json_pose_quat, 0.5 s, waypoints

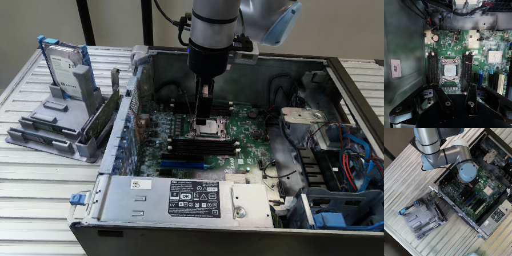R 317 -54 78, -2 0 -100, 100 -4 -2, 67. Camera 762 -104 473, -70 5 -71, 2 100 6
{"arm": {"position": [0.317, -0.054, 0.078], "rotation": [0.006, -0.722, -0.692, 0.006], "gripper": 0.067}}

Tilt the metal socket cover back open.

{"arm": {"position": [0.313, -0.056, 0.055], "rotation": [0.000, -0.722, -0.692, -0.002], "gripper": 0.066}}
